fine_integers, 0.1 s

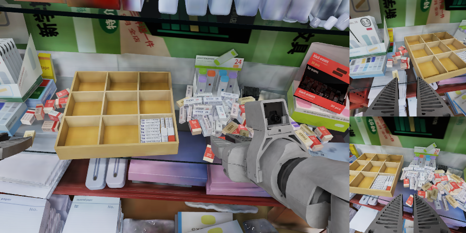R 558 -182 138, 75 9 -66, 11 -99 -2, 26. L 607 262 111, 73 -19 -66, -25 -97 1, 47. Camera 241 -21 568, 67 -11 -74, -11 -99 6
55801,-18243,13833,-28040,-1389,-12737,2566,60684,26244,11072,27472,-3388,12434,4734

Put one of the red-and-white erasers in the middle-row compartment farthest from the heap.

61684,-19490,12185,-28503,-1285,-12470,2666,65259,26083,9231,27424,-3607,12264,4823
